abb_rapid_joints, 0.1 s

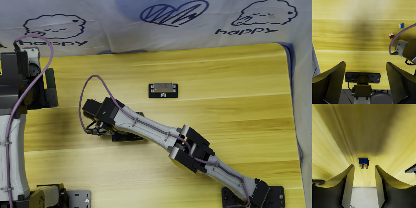R joints 62 147 133 -88 6 -27, 222 36 34, 0 -24 -97, 100 0 0, 35. L joints 2 83 98 -82 0 -2, 271 316 263, 38 1 -92, 6 -100 2, 72. Camera -21 2 1338, 25 -1 -97, -2 -100 0
T_ROB_R: MoveAbsJ [62.0,146.9,132.8,-88.3,6.3,-26.9], vmax, fine, tool0;
T_ROB_R: g_MoveTo 35.3;
T_ROB_L: MoveAbsJ [1.5,83.4,98.2,-82.4,0.0,-2.0], vmax, fine, tool0;
T_ROB_L: g_MoveTo 72.5;

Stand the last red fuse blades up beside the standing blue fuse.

T_ROB_R: MoveAbsJ [61.2,138.2,129.3,-86.6,3.1,-27.5], vmax, fine, tool0;
T_ROB_R: g_MoveTo 36.1;
T_ROB_L: MoveAbsJ [-3.2,80.9,90.1,-77.0,-4.6,-12.0], vmax, fine, tool0;
T_ROB_L: g_MoveTo 71.0;
